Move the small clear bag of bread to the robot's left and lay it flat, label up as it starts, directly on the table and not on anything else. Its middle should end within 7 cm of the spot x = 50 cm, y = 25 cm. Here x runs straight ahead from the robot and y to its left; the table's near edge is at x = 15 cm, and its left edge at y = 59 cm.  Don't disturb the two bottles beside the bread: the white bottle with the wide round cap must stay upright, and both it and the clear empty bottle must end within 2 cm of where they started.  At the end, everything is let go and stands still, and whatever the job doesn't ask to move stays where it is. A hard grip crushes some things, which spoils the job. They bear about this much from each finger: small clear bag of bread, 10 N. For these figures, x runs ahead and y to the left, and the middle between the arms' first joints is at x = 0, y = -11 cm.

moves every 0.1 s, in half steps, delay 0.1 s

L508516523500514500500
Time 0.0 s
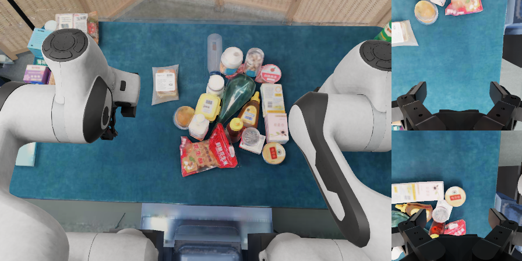C572 R575692314501600497499497400085e573605198 L451686319499600502496502400085e448604201

L517532547500528500500
L529554579498542499500
L531560594498552501500
L533564601500556500500
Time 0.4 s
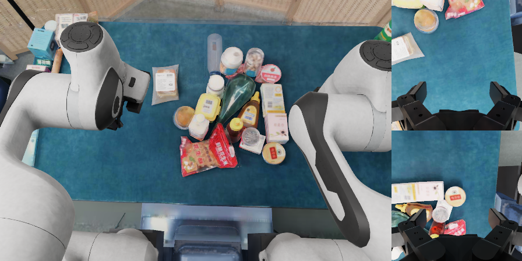C572 R575692314501600497499497400085e573605198 L455694330499600502471502404085e447600213

L533568601500556500500
L531572599498556499500
L533572601498558499500
L535574600498558499500
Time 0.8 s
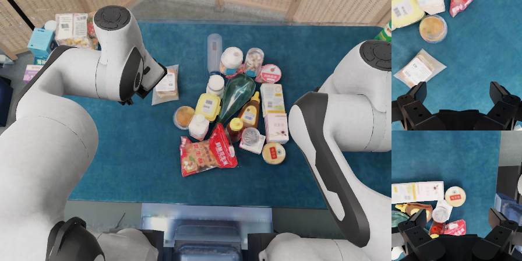C572 R575692314501600497499497400085e573605198 L462709350499600502433501426085e449597241

L534576596498558499500
L531580593498558499500
L531582593499556498500
L527582579499552498500
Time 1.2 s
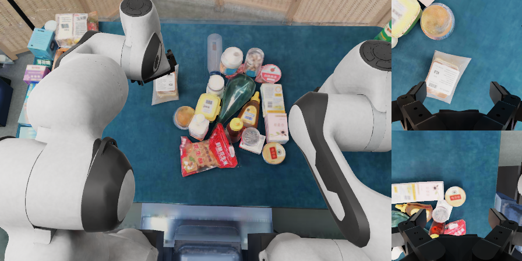C572 R575692314501600497499497400085e573605198 L470728371500600500406500467085e455604269

L523580569500548500500
L515564548500536500500
L511548534500526500500
L504522516500514500500
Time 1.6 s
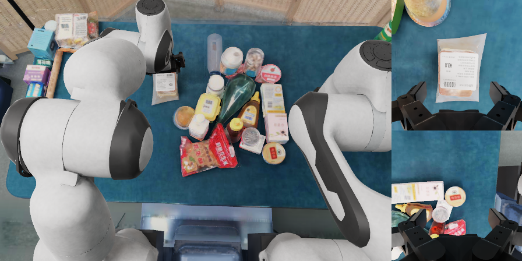C572 R575692314501600497499497400085e573605198 L474742381500600500400500495085e458613284

L500506506
hold
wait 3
L499520498
L499542498
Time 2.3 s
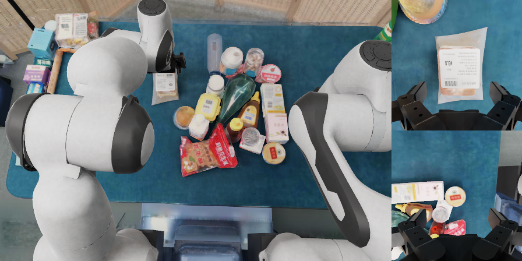C572 R575692314501600497499497400085e573605198 L474743382500600500400500496085e458615287

L498560499
L499562504
L501544504500498500500
L501530504
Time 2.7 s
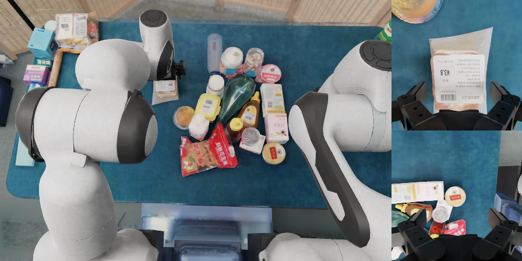C572 R575692314501600497499497400085e573605198 L473755381500600500400500496085e459619291

L501514504
L501504504
hold
hold
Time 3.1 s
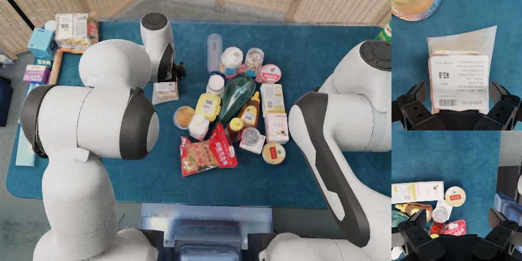C572 R575692314501600497499497400085e573605198 L474757382500600500400500495085e459620292

hold
L500500500500500500478
L500500500500500500478
L500500500500500500481
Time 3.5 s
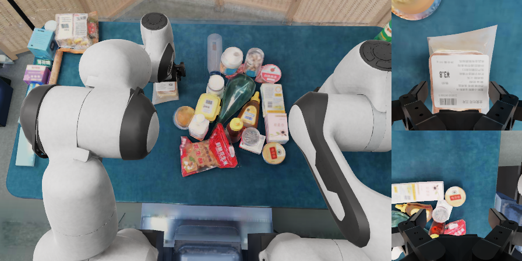C572 R575692314501600497499497400085e573605198 L474756382500600500400500495072e459620292

L500500500500500500491
L498480499
L494458498
L483440493
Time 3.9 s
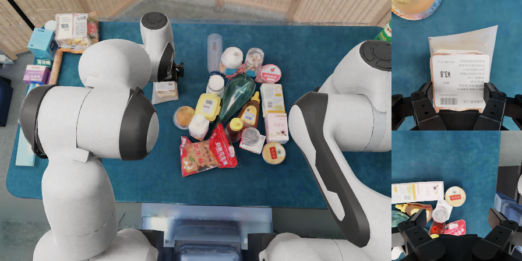C572 R575692314501600497499497400085e573605198 L473753382500600500400500495063e458618291

L475438486
L483470489
L495492494
L504504499
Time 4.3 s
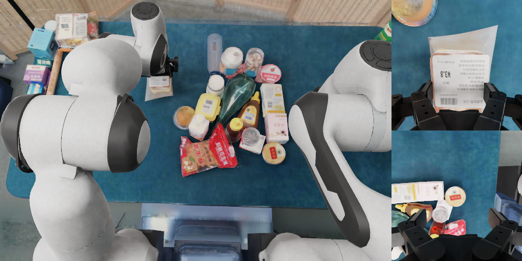C572 R575692314501600497499497400085e573605198 L470745380500600500400500495063e456614286

hold
hold
hold
hold
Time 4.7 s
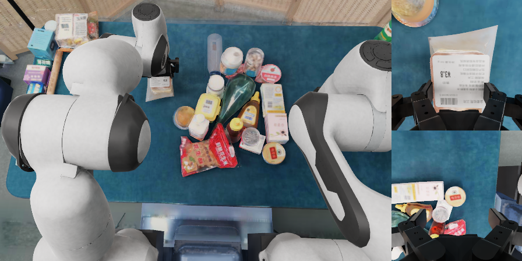C572 R575692314501600497499497400085e573605198 L470746381500600500400500495063e456614285

L474494488
L448490478
L415488463
L404490457
L394496450
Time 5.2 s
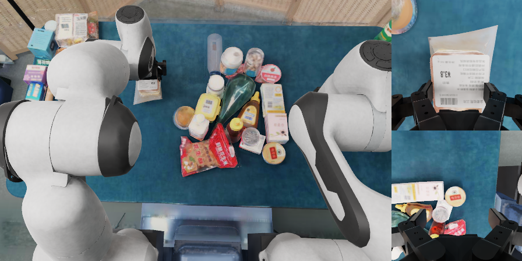C572 R575692314501600497499497400085e573605198 L457744376499600500400499495063e452611282

L388498448
L390508449
L397516453
L434542468
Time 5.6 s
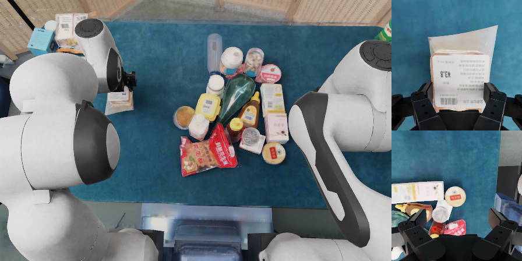C572 R575692314501600497499497400085e573605198 L431745364500600499400500495063e446608278

L463560483
L494560498
L501546502
L501516504
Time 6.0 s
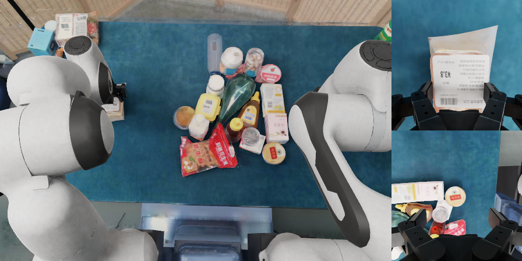C572 R575692314501600497499497400085e573605198 L426756362500600500400500495063e443611281

hold
hold
hold
hold
L502502501500500500522
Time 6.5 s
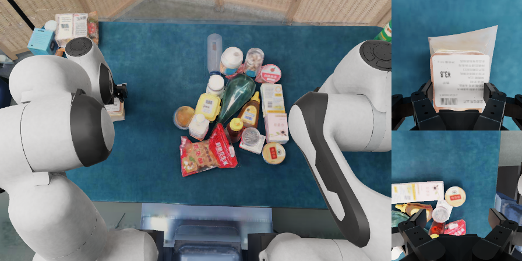C572 R575692314501600497499497400085e573605198 L426756362500600500400500495063e443611282

L502502501500500500522
L502486501500500500519
L500470500500500500510
L501444498
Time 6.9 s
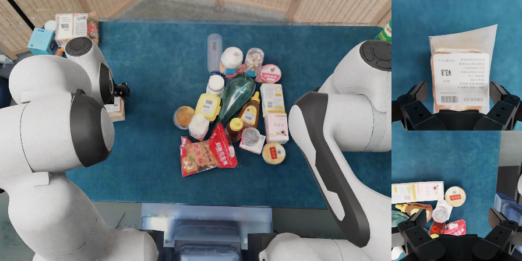C572 R575692314501600497499497400085e573605198 L426754362500600500400500496085e443610280

L499430496
L497420495
L498418493
L499430496
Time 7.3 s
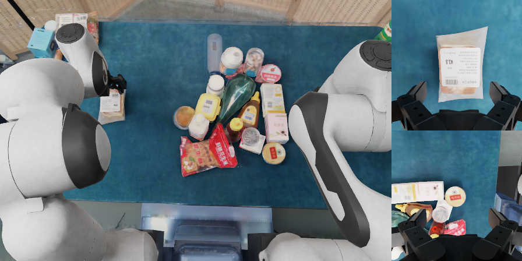C572 R575692314501600497499497400085e573605198 L426738362500600500400500496085e444605271

L499446496
L499476498
L499494498
L499502498
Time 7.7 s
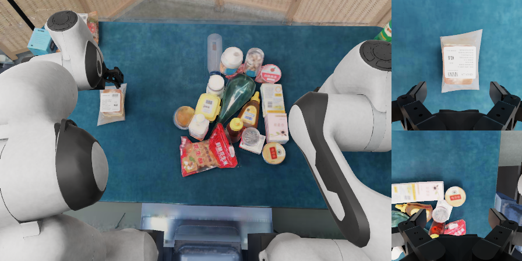C572 R575692314501600497499497400085e573605198 L427731362500600500400500496085e444602266

hold
hold
hold
hold
hold
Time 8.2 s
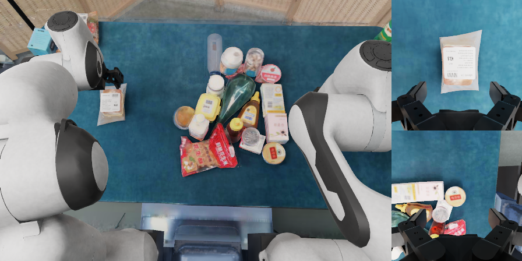C572 R575692314501600497499497400085e573605198 L426731362500600500400500496085e444602266

hold
hold
hold
hold
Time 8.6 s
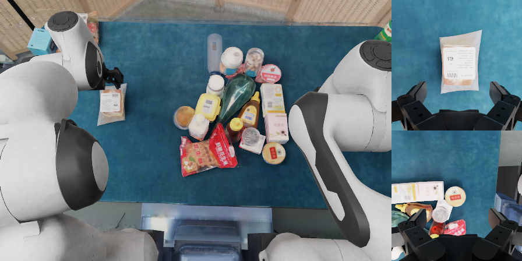C572 R575692314501600497499497400085e573605198 L426731362500600500400500496085e444602266

hold
hold
hold
hold
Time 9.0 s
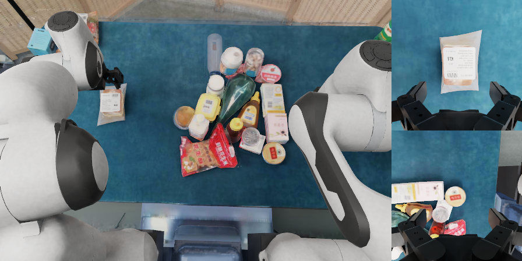C572 R575692314501600497499497400085e573605198 L426731362500600500400500496085e444602266

hold
hold
hold
hold
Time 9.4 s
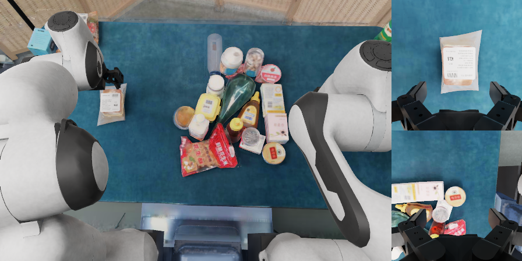C572 R575692314501600497499497400085e573605198 L426731362500600500400500496085e444602266

done
